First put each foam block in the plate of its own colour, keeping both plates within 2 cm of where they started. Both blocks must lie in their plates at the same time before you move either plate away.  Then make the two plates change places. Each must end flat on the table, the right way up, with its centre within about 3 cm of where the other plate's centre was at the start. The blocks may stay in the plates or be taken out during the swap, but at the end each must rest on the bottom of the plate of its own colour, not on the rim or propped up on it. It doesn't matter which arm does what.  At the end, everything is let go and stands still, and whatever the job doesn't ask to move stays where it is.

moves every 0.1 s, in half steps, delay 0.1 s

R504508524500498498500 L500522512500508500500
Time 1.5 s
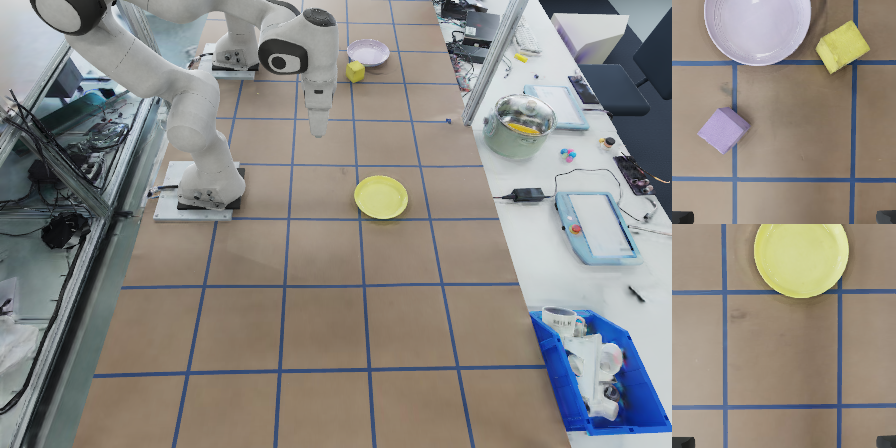C558 R494676448498600500501501400078e380590445 L488678633498600500503500400078e375589629

R510514550500494498500 L500544526500518500500
R514524578502492496500 L500570540500528500500
R515532598502492498500 L498590552500532502500
R515542604502492498500 L500602556500534502500
R512540580 L500582544502528504500
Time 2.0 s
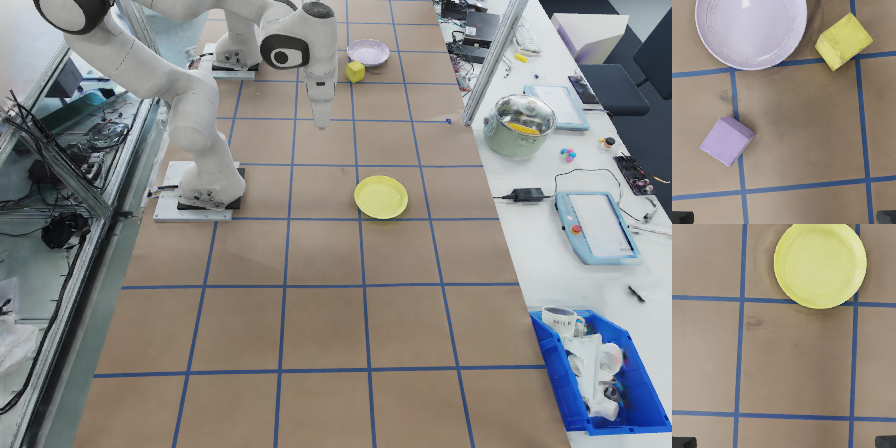C558 R496677459502600500507500400078e382589444 L488686638501600499489499401078e378588630

R514542578502496502500 L502582544502528504500
R516542582504496502500 L502582546502530504500
R517542592504494500500 L502588552502534502500
R516536582 L500578546502528504500
R517536586502496502500 L498582548502528504500
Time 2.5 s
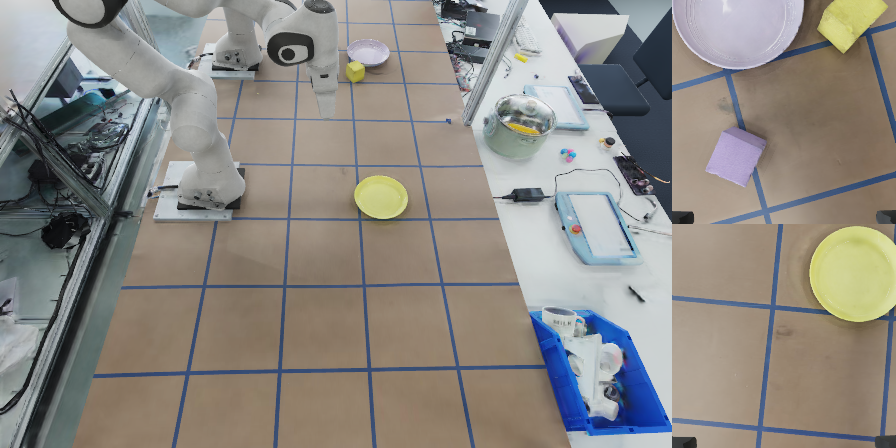C558 R498683474505600501513500401078e389587445 L489700646501600499471499404078e390585633

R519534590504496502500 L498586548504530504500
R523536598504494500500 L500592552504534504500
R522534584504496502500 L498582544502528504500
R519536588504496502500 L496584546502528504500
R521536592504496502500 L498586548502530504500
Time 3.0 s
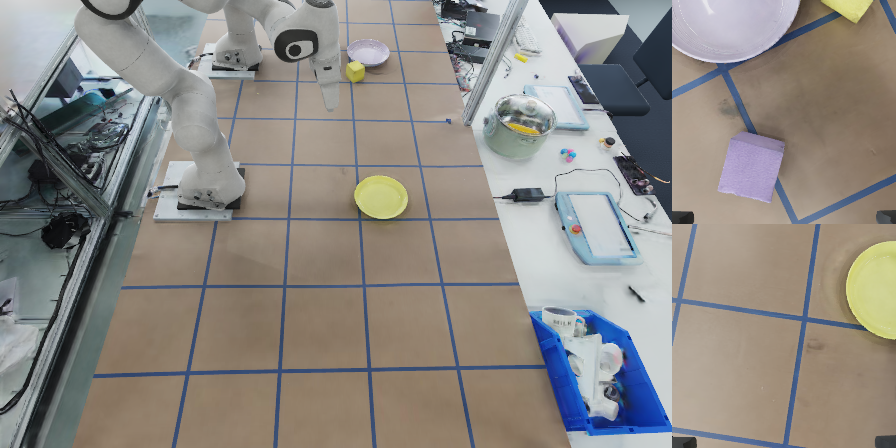C558 R501686486508600502518500402078e396585447 L489711653501600499457500410078e402584635

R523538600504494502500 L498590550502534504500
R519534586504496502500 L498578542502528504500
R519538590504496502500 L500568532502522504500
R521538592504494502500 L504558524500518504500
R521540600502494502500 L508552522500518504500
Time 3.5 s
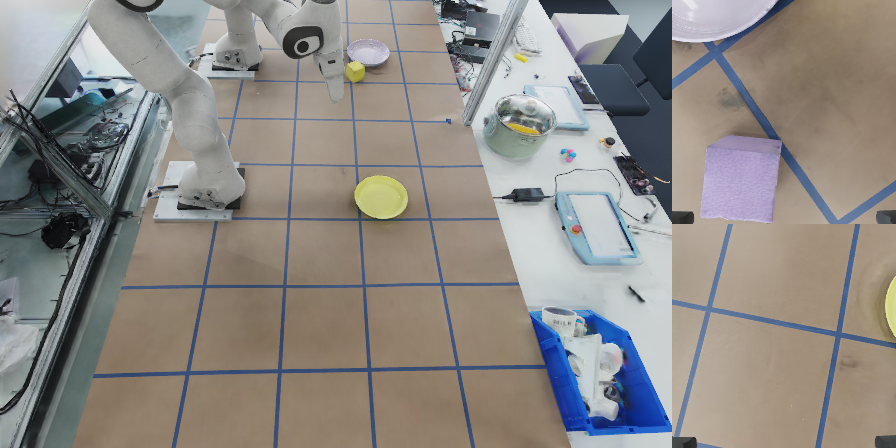C558 R503690501510599504523502403078e406584450 L487722660501600500443501418078e416584638

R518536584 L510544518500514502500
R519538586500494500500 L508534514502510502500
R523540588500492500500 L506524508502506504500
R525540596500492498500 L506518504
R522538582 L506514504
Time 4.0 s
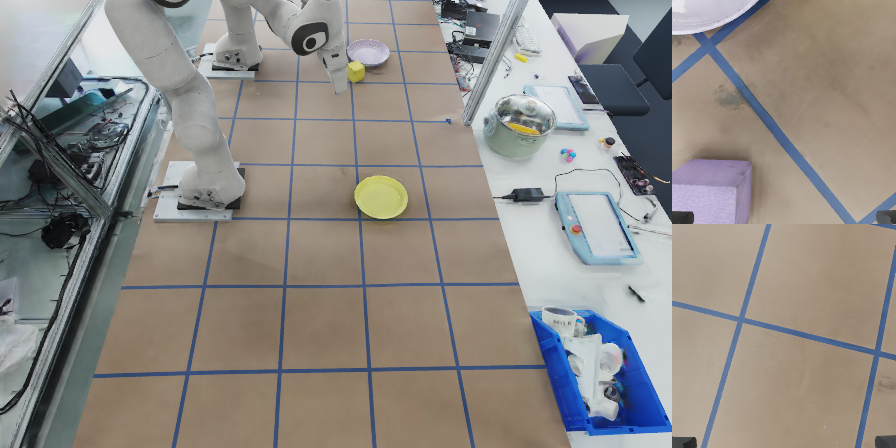C558 R506695517512599505528502404078e418584455 L488726662501600500439500421078e424585638

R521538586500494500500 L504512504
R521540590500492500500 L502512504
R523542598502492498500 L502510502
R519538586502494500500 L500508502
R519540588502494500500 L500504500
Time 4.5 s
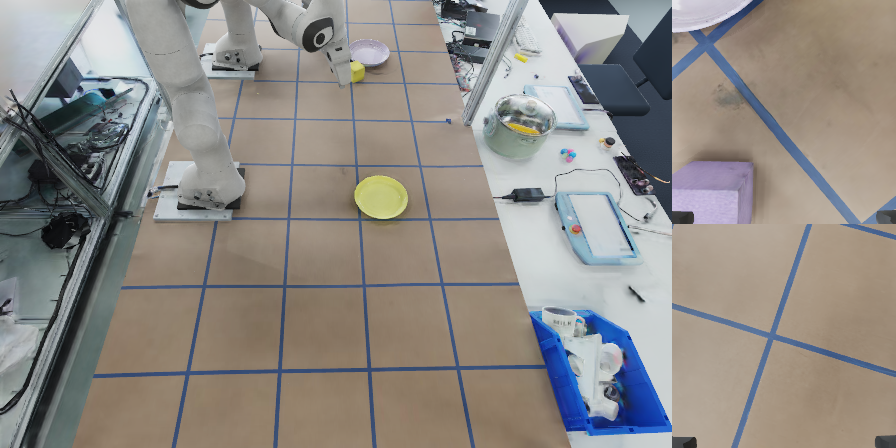C558 R509699532513599507533502406078e430587460 L488728662499600500438500422078e426586638

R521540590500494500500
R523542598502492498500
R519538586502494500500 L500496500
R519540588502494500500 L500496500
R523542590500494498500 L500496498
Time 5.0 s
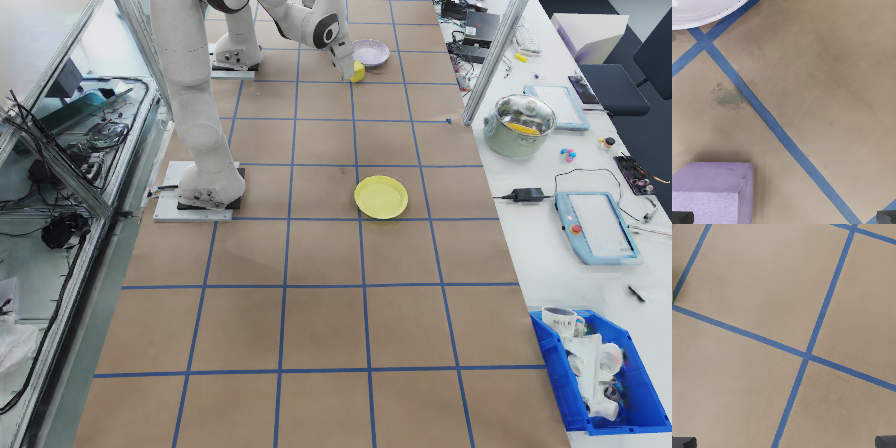C558 R511703545515599508538502407078e439590465 L489728662499600500438500422078e427586638

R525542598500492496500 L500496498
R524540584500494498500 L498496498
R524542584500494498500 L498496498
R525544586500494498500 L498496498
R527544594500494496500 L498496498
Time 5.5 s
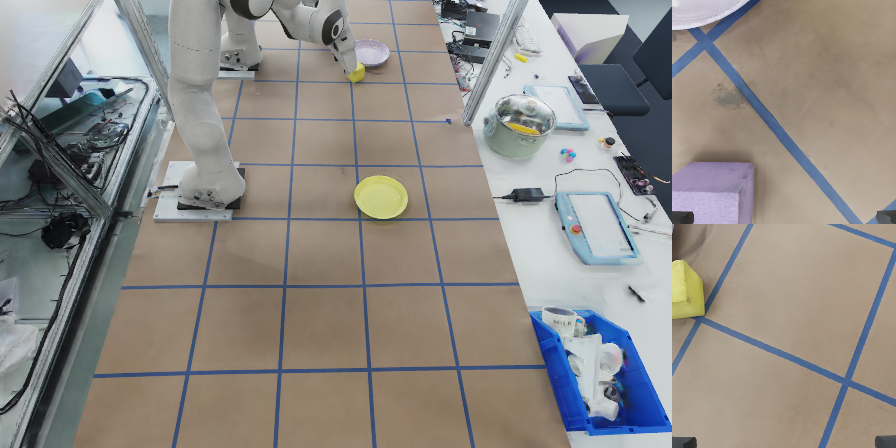C558 R513707559517598510543502410078e448597472 L489728662499600500438500422078e427586638

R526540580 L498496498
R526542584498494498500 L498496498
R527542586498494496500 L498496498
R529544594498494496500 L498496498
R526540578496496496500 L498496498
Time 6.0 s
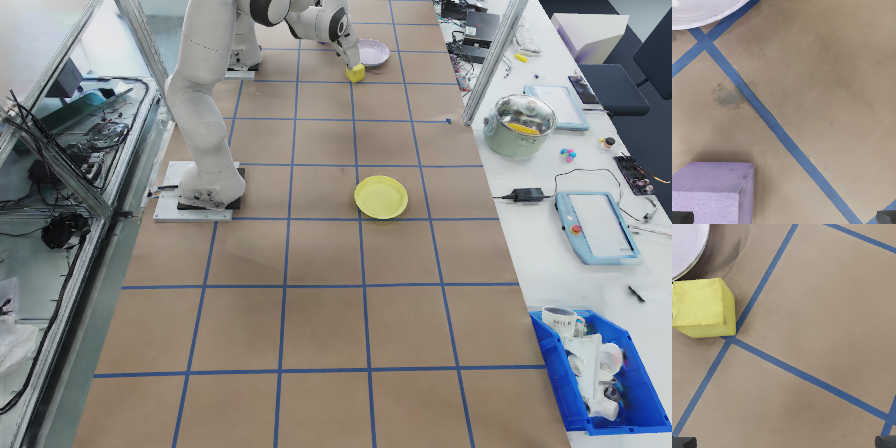C558 R516711574518597513548503412078e455604480 L489728662499600500438500422078e427586638

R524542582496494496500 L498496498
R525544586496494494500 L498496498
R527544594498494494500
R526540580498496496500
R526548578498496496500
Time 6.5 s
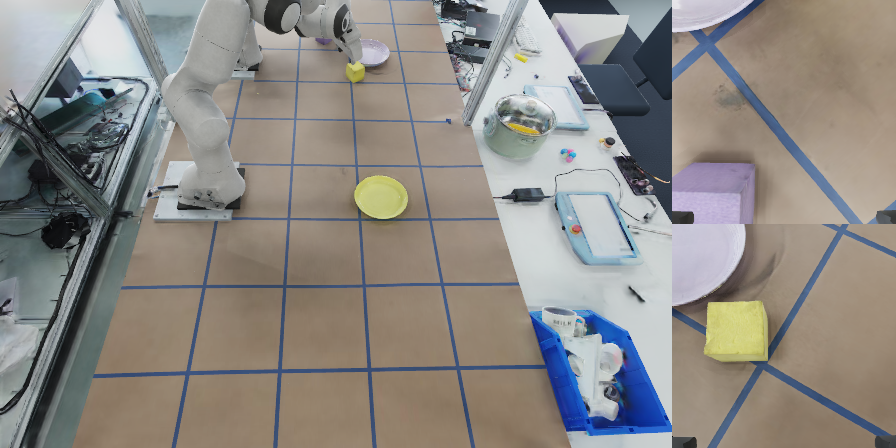C558 R518716589519597515552503415078e459614488 L489728662500600500438500422078e426586638

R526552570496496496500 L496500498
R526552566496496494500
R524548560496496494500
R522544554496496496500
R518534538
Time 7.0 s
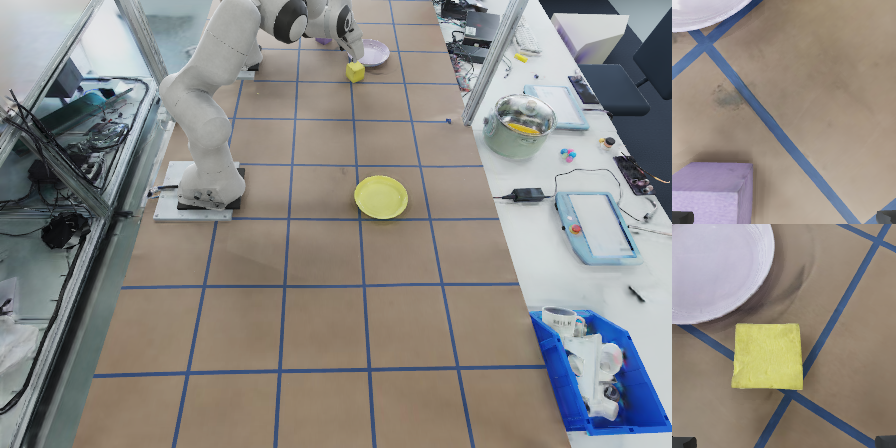C558 R520722599520597516554502416078e462623495 L488728662500600500438500422078e426586638

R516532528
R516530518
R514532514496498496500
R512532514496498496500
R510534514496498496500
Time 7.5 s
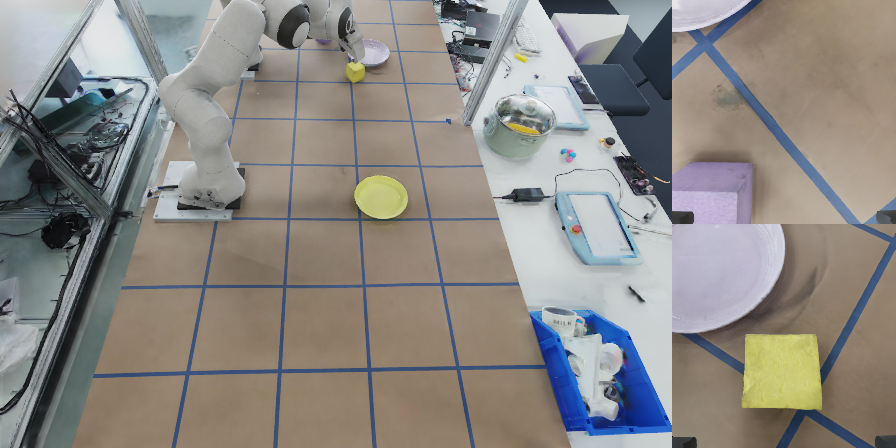C558 R522725603520597516554502416078e463629499 L488728662500600500438500422078e426586638

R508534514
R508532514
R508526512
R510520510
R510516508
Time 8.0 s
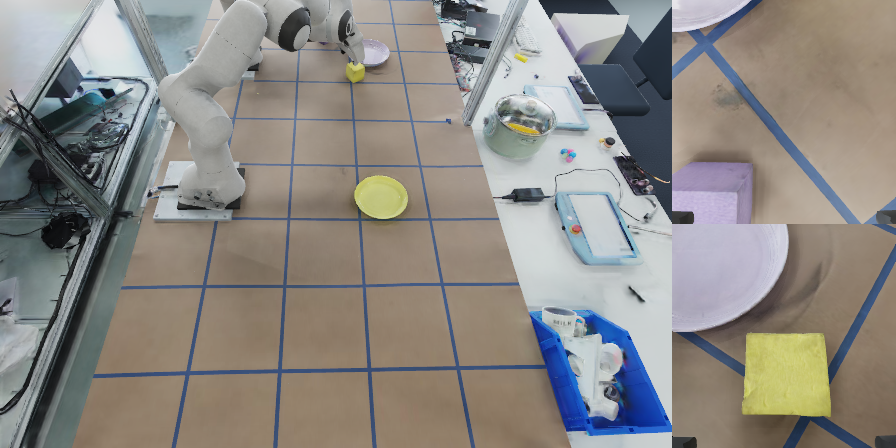C558 R522728604520597515554502416078e463631500 L488728662500600500438500422078e426586638

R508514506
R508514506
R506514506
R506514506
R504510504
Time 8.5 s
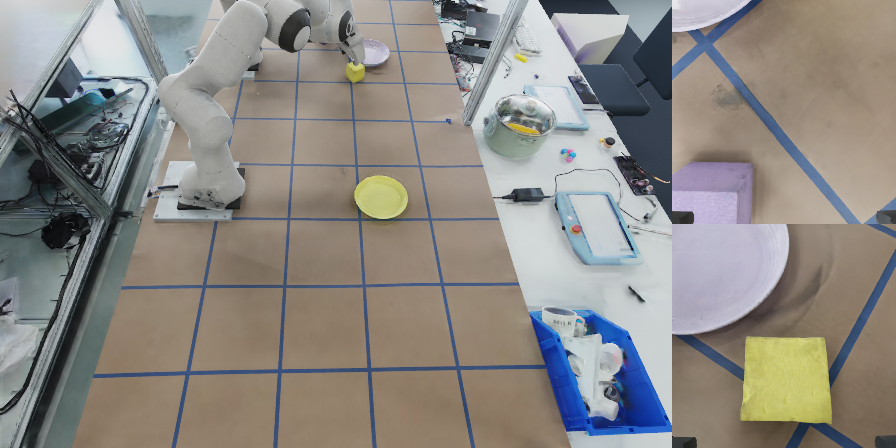C558 R523729604521597515555501417078e463632500 L488728662500600500438500422078e426586638

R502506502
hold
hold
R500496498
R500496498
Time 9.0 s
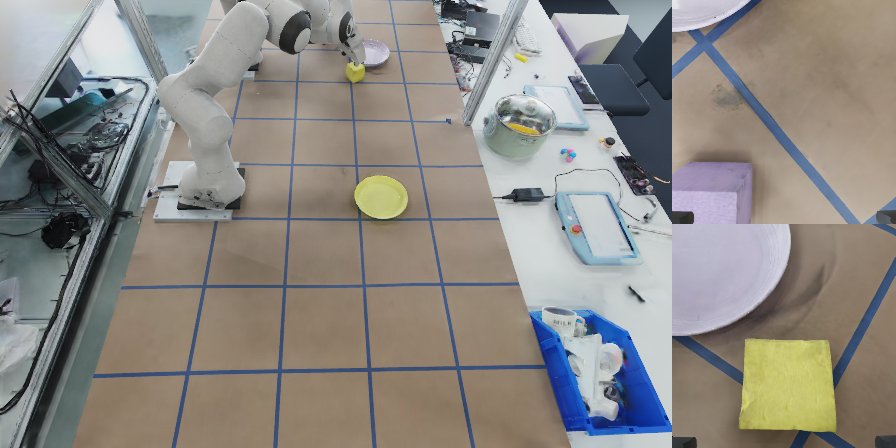C558 R523730605522597514555500417078e463634501 L488728662499600500438500422078e426586638

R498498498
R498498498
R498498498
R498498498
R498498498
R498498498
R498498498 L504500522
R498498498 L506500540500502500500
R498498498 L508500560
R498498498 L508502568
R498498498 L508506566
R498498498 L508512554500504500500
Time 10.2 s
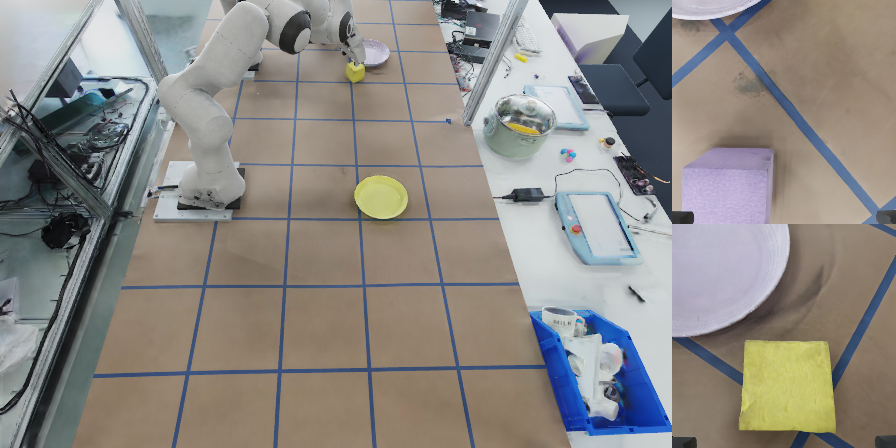C558 R523730605522597514555500416078e463634501 L489726670500600500438501422078e425586639

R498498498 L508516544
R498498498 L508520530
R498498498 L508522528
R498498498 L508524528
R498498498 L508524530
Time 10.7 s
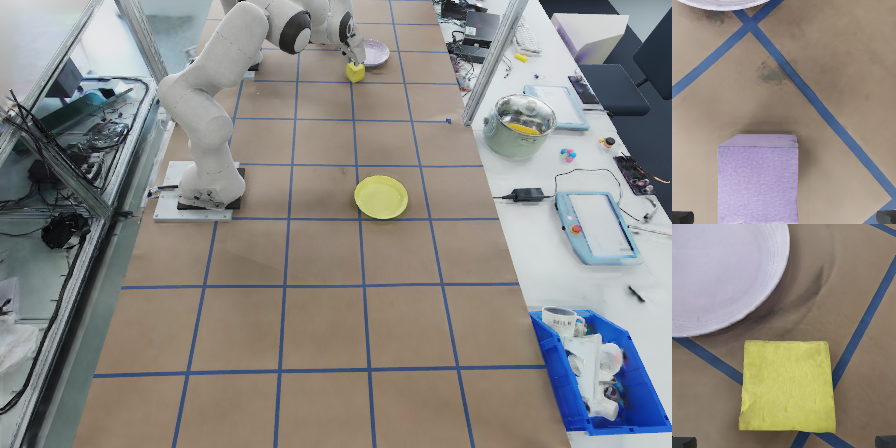C558 R523730605522597514555500416078e463634501 L489724675502600500437501422078e425586640

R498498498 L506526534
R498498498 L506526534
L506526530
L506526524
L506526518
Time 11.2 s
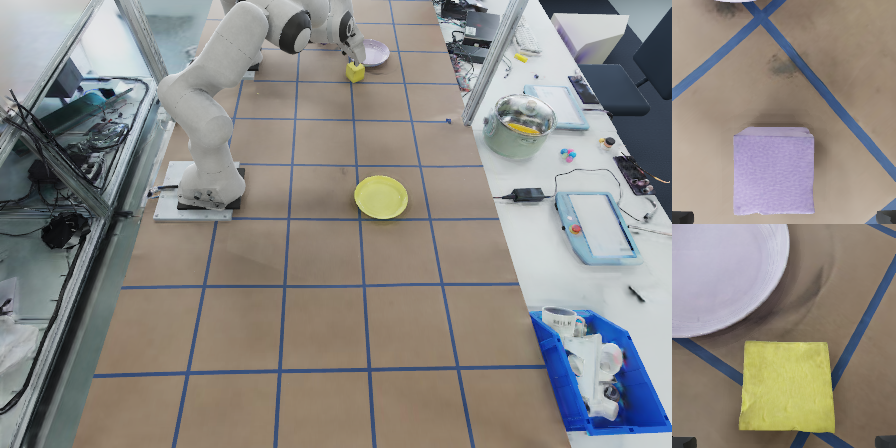C558 R523730605522597514555500416078e463633501 L490724678502600500437501422078e426586641

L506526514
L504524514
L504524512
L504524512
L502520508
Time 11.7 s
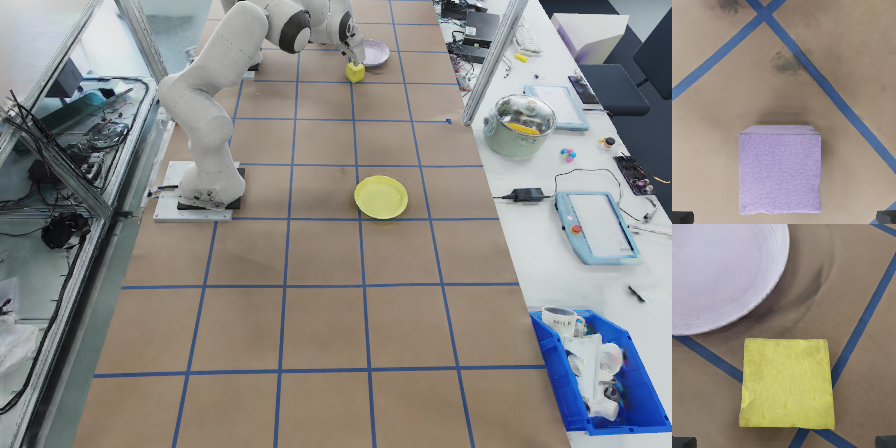C558 R523730604522597514555500416078e463633501 L490726680501600500437500423078e429587641

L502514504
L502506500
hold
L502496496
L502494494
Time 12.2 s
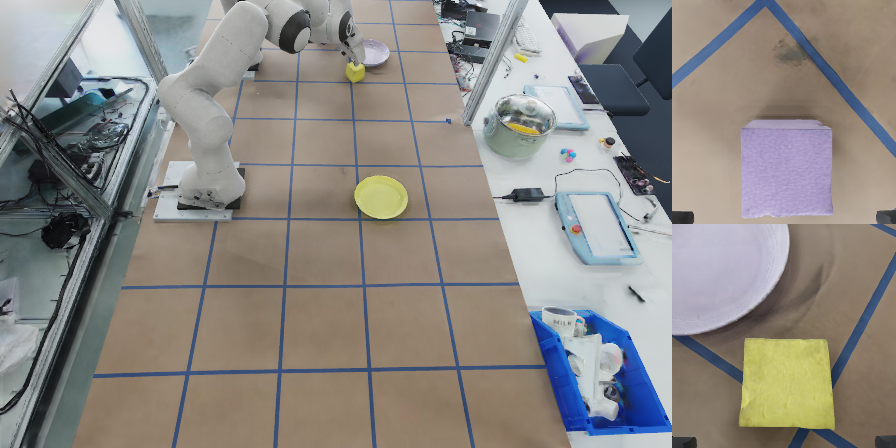C558 R523730604522597514555500416078e463633501 L490728681499600500437500423078e432588642

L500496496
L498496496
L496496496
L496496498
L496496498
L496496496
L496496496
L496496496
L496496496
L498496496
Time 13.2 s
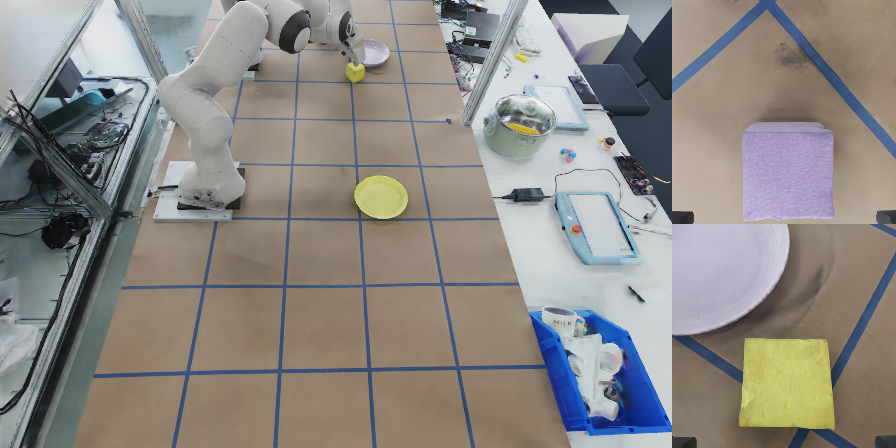C558 R523730604522597514555500416078e463633501 L490728680500600501437500423078e432588641

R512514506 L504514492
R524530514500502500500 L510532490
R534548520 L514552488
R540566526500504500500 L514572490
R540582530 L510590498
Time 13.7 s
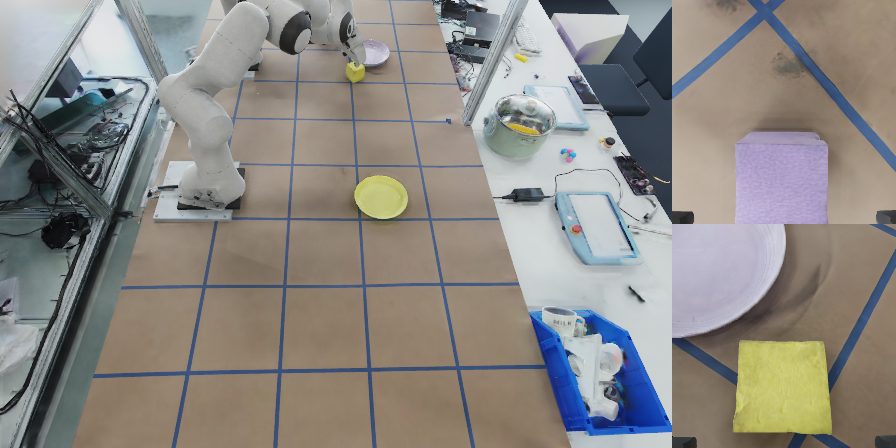C558 R525733605521597514554500416078e464637502 L492731677503600500437502422078e436590642

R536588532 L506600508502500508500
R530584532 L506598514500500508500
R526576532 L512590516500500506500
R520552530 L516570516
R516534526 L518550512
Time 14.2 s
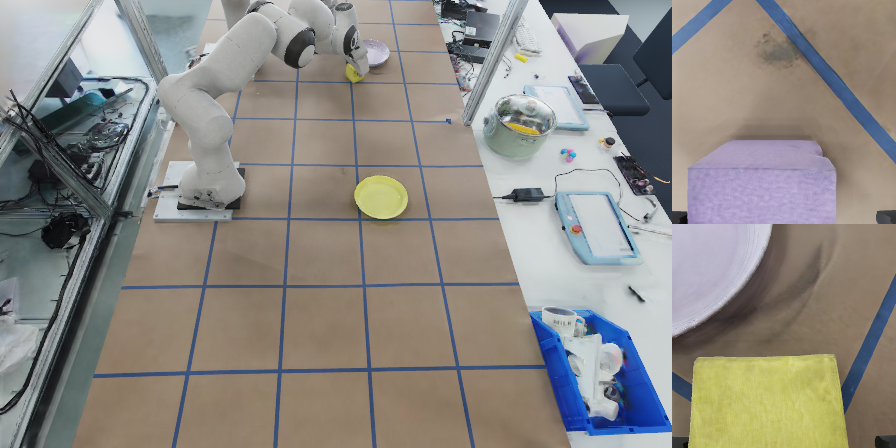C558 R529745606521597514552501414078e466647504 L490743677501600501437501422078e446594644

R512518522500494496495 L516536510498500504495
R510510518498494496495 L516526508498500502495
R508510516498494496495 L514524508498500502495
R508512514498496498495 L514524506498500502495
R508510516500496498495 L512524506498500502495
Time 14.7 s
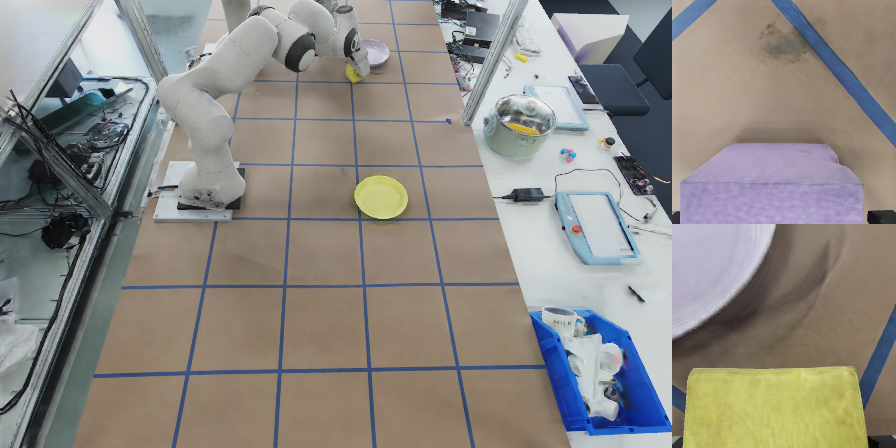C558 R529747607521597513553500415064e466651506 L492744678501600501437501422064e449597646

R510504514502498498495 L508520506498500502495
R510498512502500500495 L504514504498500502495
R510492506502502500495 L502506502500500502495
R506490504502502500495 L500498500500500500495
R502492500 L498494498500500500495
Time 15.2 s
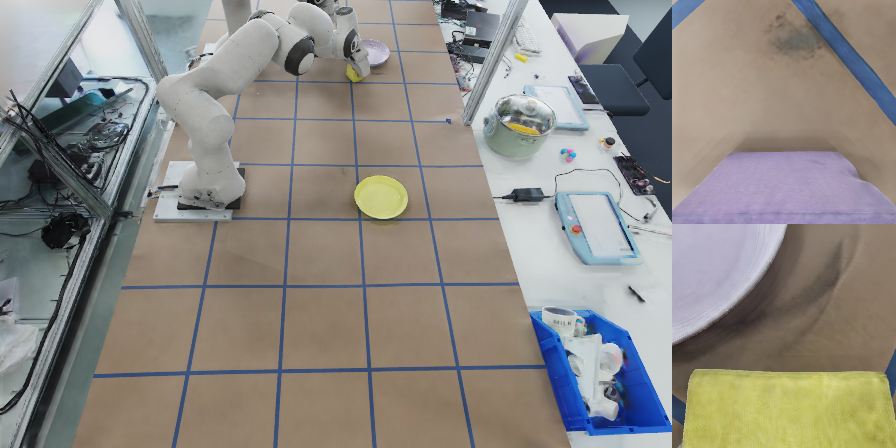C558 R530747609522597514554500416055e465654507 L493747679500600500437500422052e452599647

R498496498 L498492498
R496498496 L498492498
R496498496 L498492498
R496500496 L498492498
R496474496500500500495 L498470498500500500495
R496448496500500500495 L498448498500500500495
R498418470500502500495 L514414486500496500495
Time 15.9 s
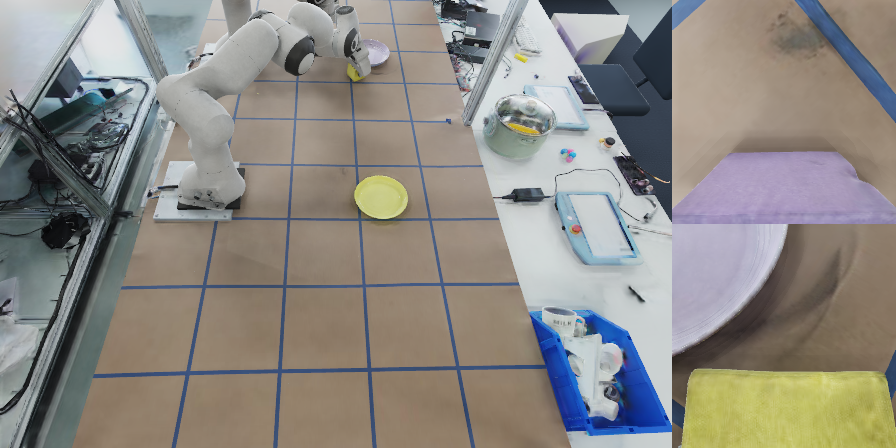C558 R531745610522596515553501415052e465650506 L493745680499600501437500423049e449597645

R500392442498504502495 L532386470498492500495
R501412408496506502495 L548400452498482498495
R501440382496508502495 L558424442498476498508
R497470370496510504508 L562454442498472498500
R489490392498508504500 L544480460500476502500
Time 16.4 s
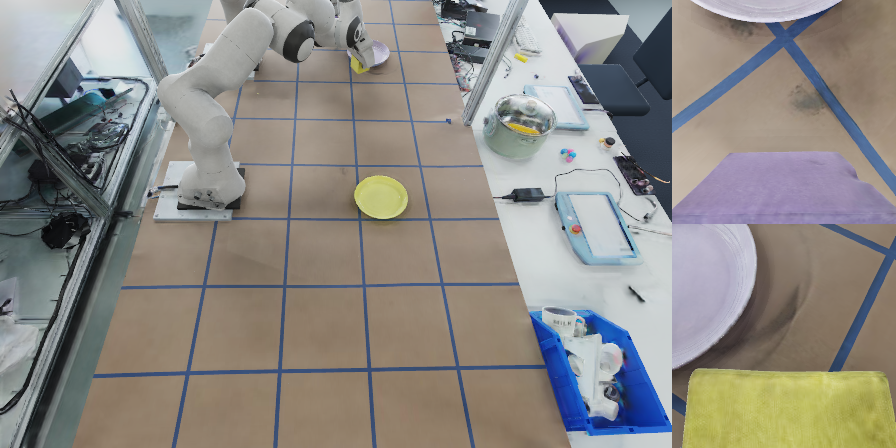C558 R534733598523596513551499414051e466637500 L503731672502600499446500416049e442592639

R485496396500510504500 L548494466502476504500
R483494398502510502500 L554500466502472504500
R485490394502512502500 L564502464502470504500
R485486410502510500500 L554508472502476506500
R487484406502510500500 L560512470502476506500
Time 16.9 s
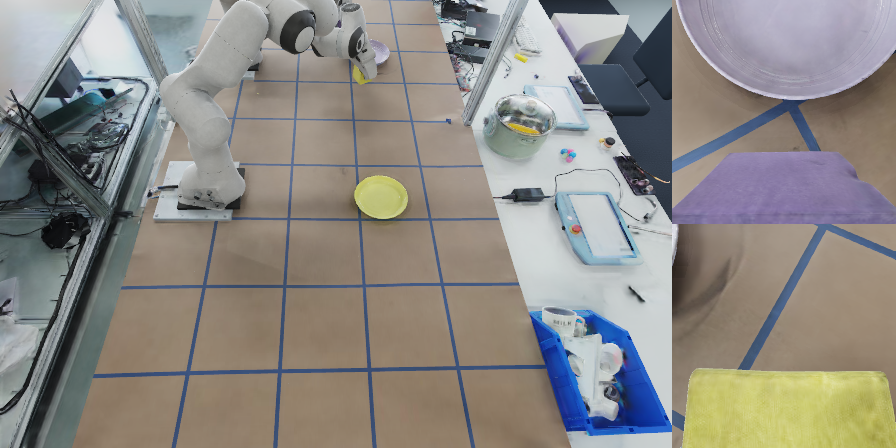C558 R536734583523597511547499412052e467628494 L512728666502600498458500409049e443592636

R487484402502510500500 L564516470504472506500
R487486394502510500500 L572516464504468506500
R485486410502508500500 L560516470504474504500
R485486408502508500500 L562516468502474504500
R485484406502510500500 L564516468502472504500
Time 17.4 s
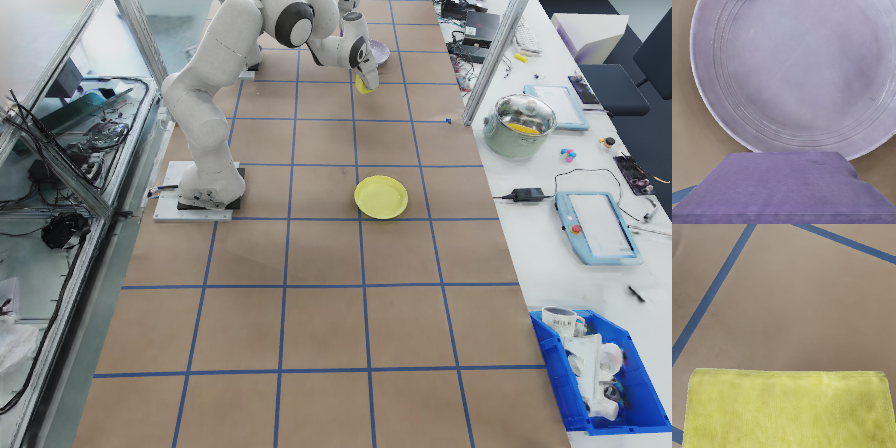C558 R537734568524597510542499409052e466620487 L523728659502600499472500404049e448594632

R485486398502510500500 L572514462502468504500
R485486414502508500500 L562514468502474504500
R485486410502508500500 L564518464500472504500
R483486408502508500500 L566524464500470504500
R485486400502508500500 L572526462500466504500
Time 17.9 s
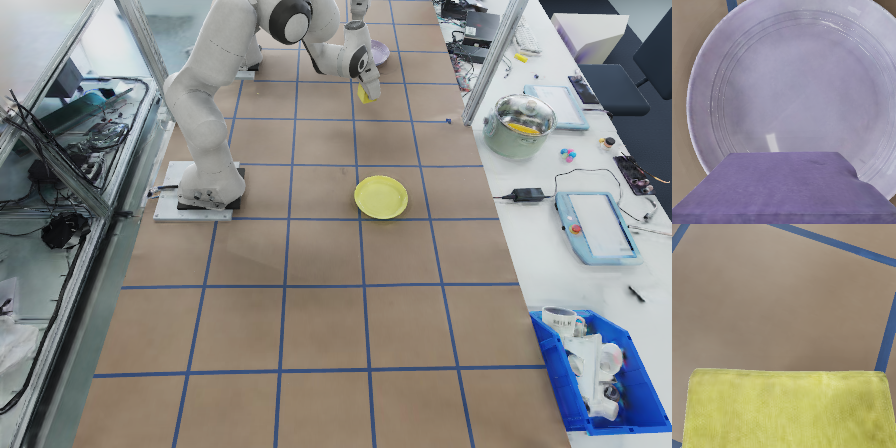C558 R539734553524597509537499407052e466615481 L534728653501600499488500401049e453598629

R482486416502506500500 L562526468502472504500
R483486414502506500500 L552546474502480504500
R483486410502506500500 L542566478502486504500
R485486402502506500500 L536580482500488504500
R482486418 L530572488502490502500
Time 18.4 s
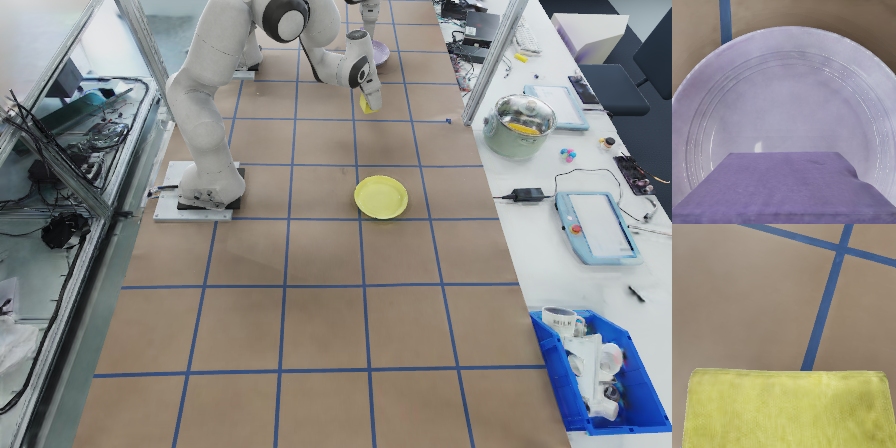C558 R540733538524597507531499405052e465610476 L542734648500600499498499400049e460603626

R483486414502504498500 L524564494502492500500
R483486412502504498500 L520556500502492498500
R483486404502504500500 L514550502500492498500
R480486420 L512538504500494498500
R482486418502502500500 L512528504500494498500
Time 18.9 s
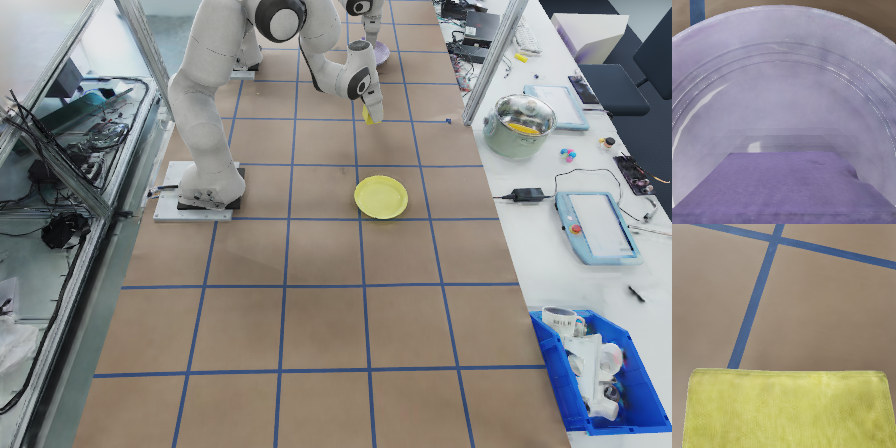C558 R542733520525597506525499403052e464607469 L544743647499600500500500400049e466609624

R482486416502502500500 L512518504
R483488408502504500500 L512514502
R480488424 L510512502
R480488420502504500500 L510512502
R482486418502504498500 L508512502
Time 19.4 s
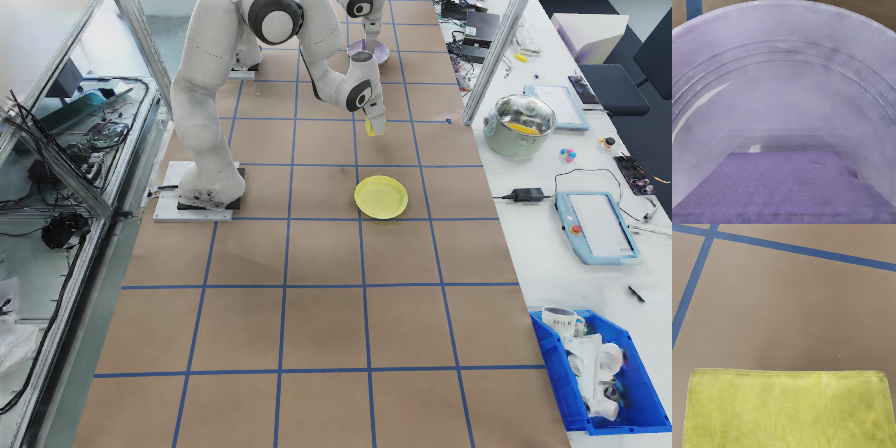C558 R544733507525597505522499402052e464604464 L544744647499600500500500400049e467610625

R483486410502504498500 L506510502
R480488426 L504506500
R480488424502504500500
R480488422502504500500
R483488412502506500500
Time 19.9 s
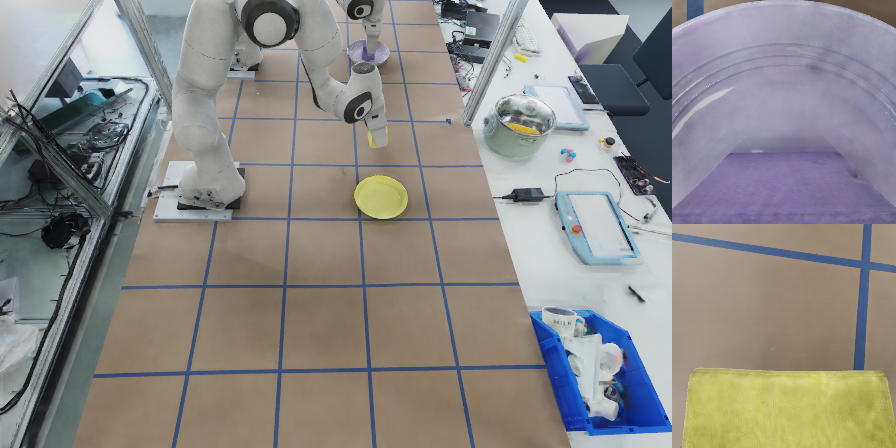C558 R545733490525597503516499401052e464602457 L545746647500600500502500400049e468612625

R482488428
R482488426504504500500
R482488424504504500500
R482488418504504500500
R480486436
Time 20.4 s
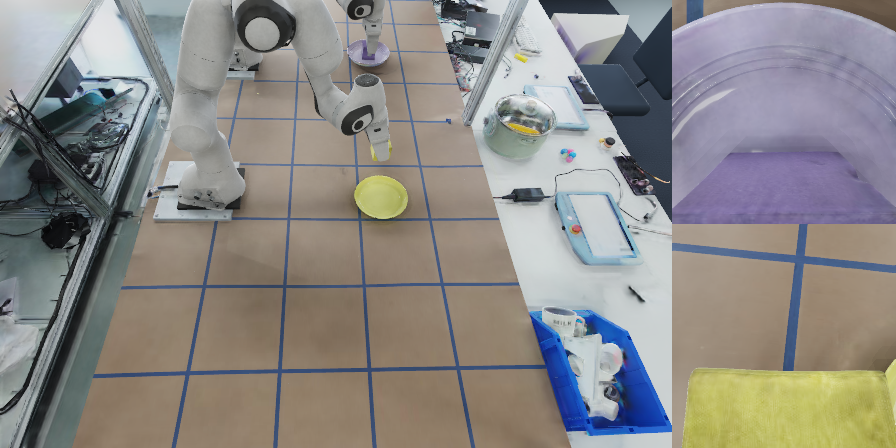C558 R547733473525597502511499401052e463601451 L545745647500600500502500400049e468612625

R480486436504504500500
R480486434504504500500
R482486426504504500500
R482488440
R482490436504504498500
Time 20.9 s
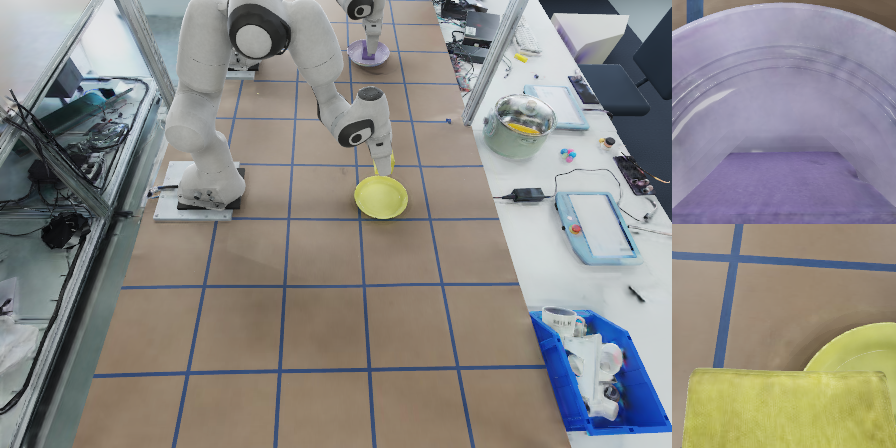C558 R548732458525597501507499400052e463601444 L545745647500600500502500400049e468612625

R484490434504504498500
R484492428502506498500
R484492446
R484512456
R484528468
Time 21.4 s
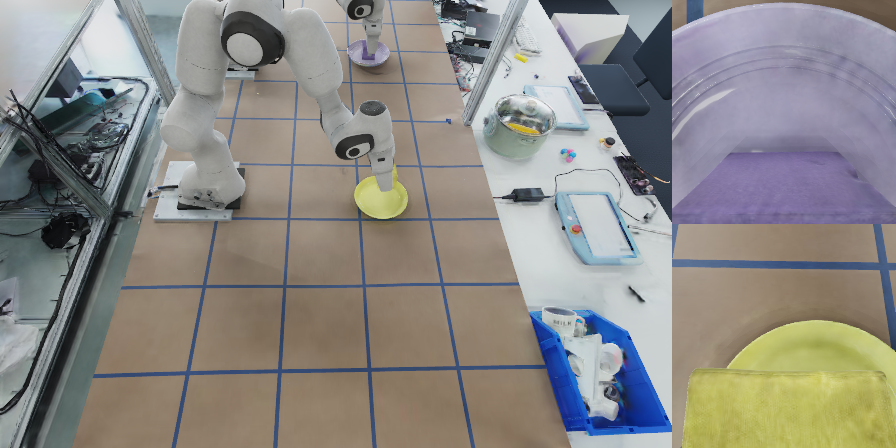C558 R549732445525597499502498400052e463601439 L545745647500600500502500400049e468612625

R486542474504498500500
R488550478
R492550482
R496546490
R500538498
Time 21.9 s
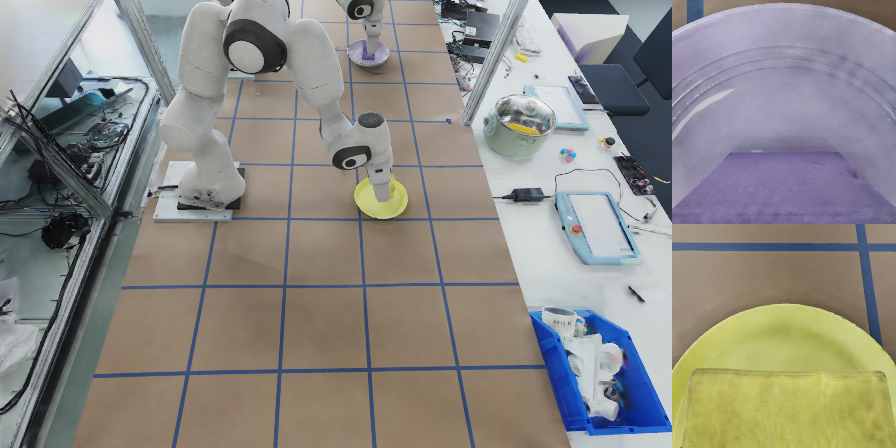C558 R547739439524597499501499400051e466604437 L545745647500600500502500400049e468612625

R504534504
R504530508
R504530510 L496500500
R504530510 L496500500
R502528512
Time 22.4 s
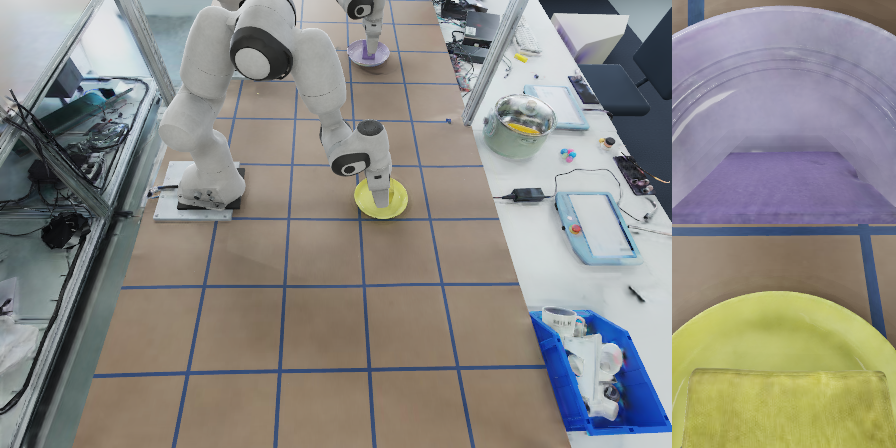C558 R547742438525597500500500400051e468606436 L545745647500600500502500400049e468611625

R502524512
R502518514
R502514514
R504510512
R502510512
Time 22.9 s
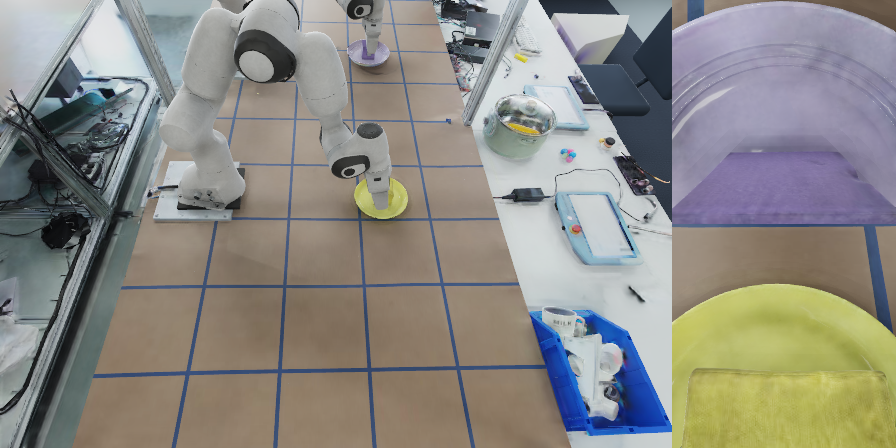C558 R547744439525597500501500400051e470608436 L545745647500600500502500400049e468611625

R502510512
R500510512
R500508508
R502504504
hold
hold
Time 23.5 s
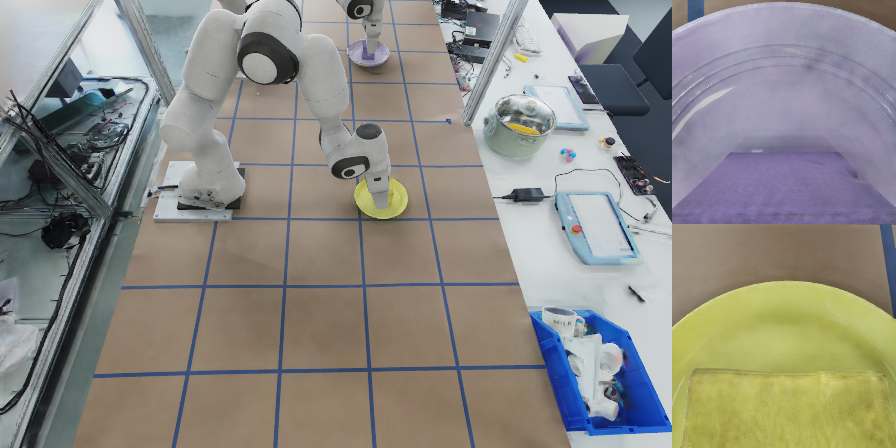C558 R547745440525597501503500400051e471609436 L545745647500600500502500400049e468611625

hold
hold
hold
hold
hold
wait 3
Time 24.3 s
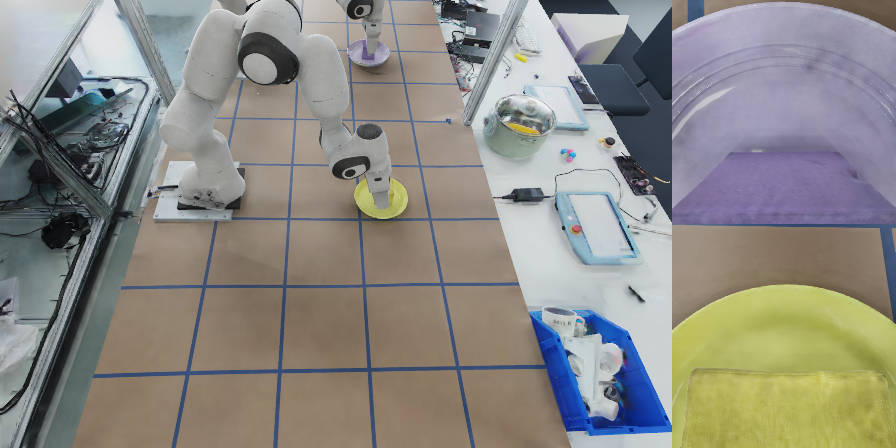C558 R548745440526597501503500400051e471609436 L545745647500600500502500400049e468611625

R498498498500502500526 L500500500500500500528
R498498498500502500526 L500500500500500500528
R498498498500502500516 L500500500500500500517
hold
hold
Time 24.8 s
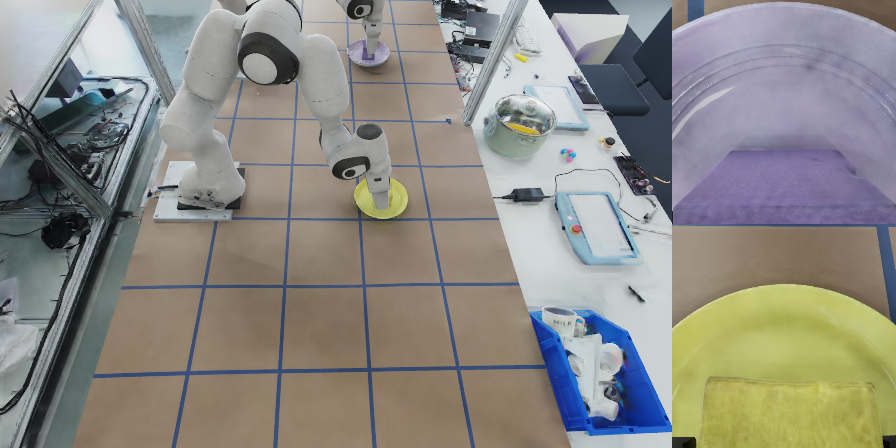C558 R548745440526597501502500400078e470608436 L545745647500600500502500400078e467610625

hold
R498474502 L500476500
R498448502 L500452500
R498416488504500502500 L498414512498500500500
R494388474506498506500 L496386524494500500500
R488406446514496514500 L494406550482498500500
R482436424520496522500 L490438572472498500500
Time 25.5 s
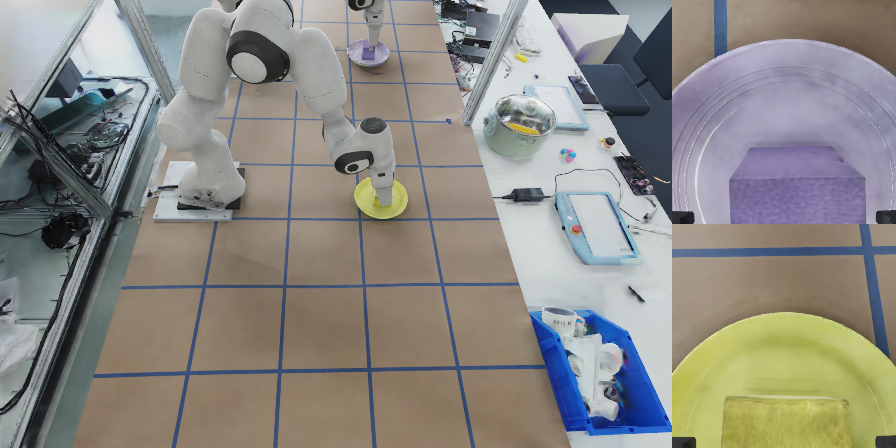C558 R550734437524597503501503400078e465604430 L546733649500600498502498400078e463606628

R478472426524494522500 L490474580468500500500
R486496428528494524500 L493502588462500498500
R496508436532494524500 L503512586460500498500
R508512450534494522500 L516514574462500498500
R516530464532494518495 L526530562466500496495
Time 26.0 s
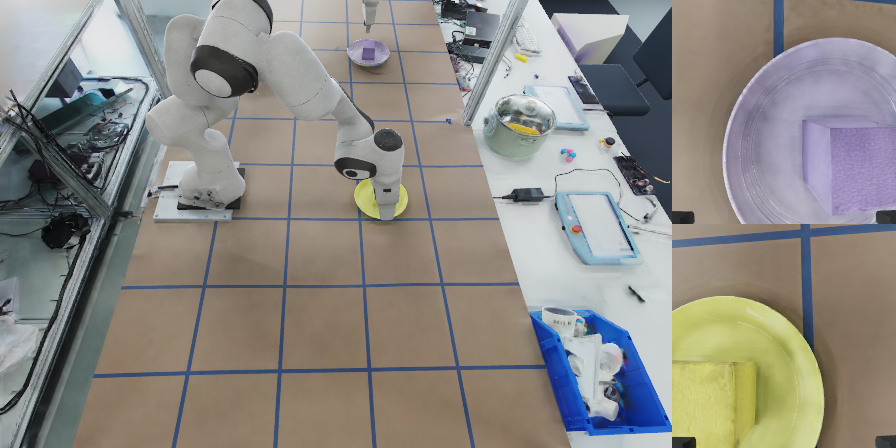C558 R545730420508599515501515401078e456602417 L541727666499597477503477403078e459603639

R520544478530494514495 L532548548472500496495
R518550490526494510495 L532562534476502496495
R518548498524494508495 L532564526480502498495
R516536504520496506495 L532554518486500498495
R514528508516496502495 L532546508490500496495
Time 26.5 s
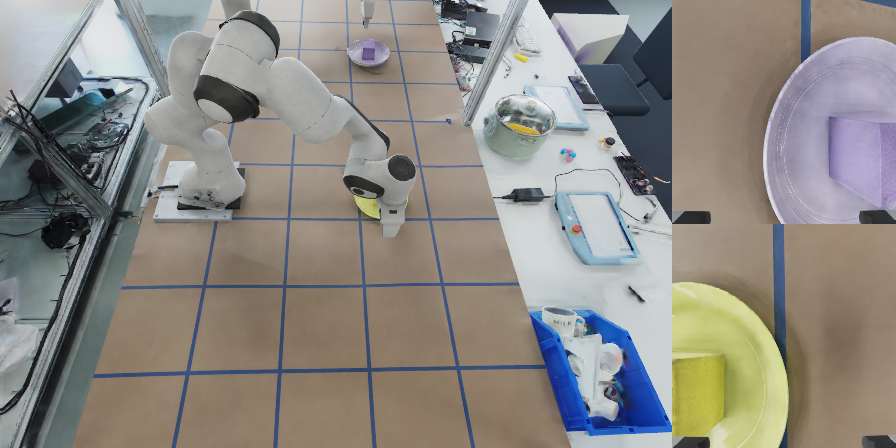C558 R546736414500597524501524403062e458608409 L541733673499594466502466406062e462607646

R512524512512496500495 L530538502492500496495
R510522516512496500495 L526536496492500494495
R508522516510496500495 L524536496494500494495
R510524516508496500495 L524538498494498494495
R510526516508496498495 L524538500496498494495
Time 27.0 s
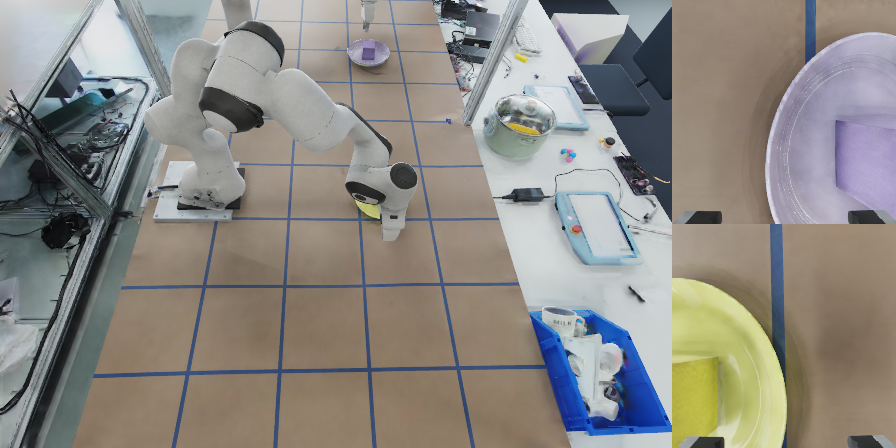C558 R546739415499596526500526404052e460611406 L541736672498593464502464407045e465610647

R512524516508496498495 L524538504496498494495
R512520514506496498495 L526534506496498494495
R514516514506496498495 L526530508496498494495
R514512512506496496495 L526526510498498494495
R514510512506496496495 L526524510498498492495
